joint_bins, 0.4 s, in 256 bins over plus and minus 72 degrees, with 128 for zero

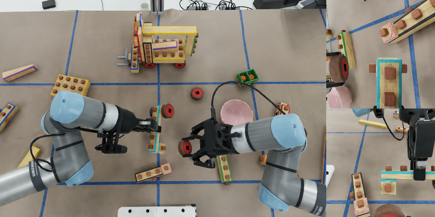R joints 24 -77 101 -25 113 0, 303 -98 125, 1 70 -71, 100 -1 0, 51. L joints -28 -121 -88 -149 -116 -261, 368 4 112, 0 -67 -74, 13 74 -66, 32. Camera 186 -21 805, 35 -1 -94, -2 -100 0

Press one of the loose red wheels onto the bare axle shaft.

128 128 128 128 128 128 31 128 128 128 128 128 128 0
